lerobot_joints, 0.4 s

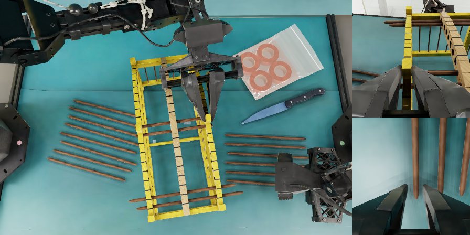R joints 30 -8 63 2 34 32, -96 -297 15, -1 1 -100, 100 -8 -1, 15. L joints 25 41 -23 -68 99 113, 24 -50 191, -94 -15 -30, -15 99 -1, 9. Camera -135 6 694, 29 1 -96, 0 -100 -1
{"right_j1.pos": 30.3, "right_j2.pos": -7.9, "right_j3.pos": 62.7, "right_j4.pos": 1.8, "right_j5.pos": 34.5, "right_j6.pos": 31.9, "right_grip.pos": 25, "left_j1.pos": 24.6, "left_j2.pos": 41.3, "left_j3.pos": -23.3, "left_j4.pos": -68.2, "left_j5.pos": 98.8, "left_j6.pos": 113.4, "left_grip.pos": 14}

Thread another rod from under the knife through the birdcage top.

{"right_j1.pos": 29.9, "right_j2.pos": -5.9, "right_j3.pos": 62.1, "right_j4.pos": 2.1, "right_j5.pos": 33.7, "right_j6.pos": 31.4, "right_grip.pos": 23, "left_j1.pos": 24.4, "left_j2.pos": 41.9, "left_j3.pos": -23.0, "left_j4.pos": -66.7, "left_j5.pos": 97.9, "left_j6.pos": 114.1, "left_grip.pos": 0}
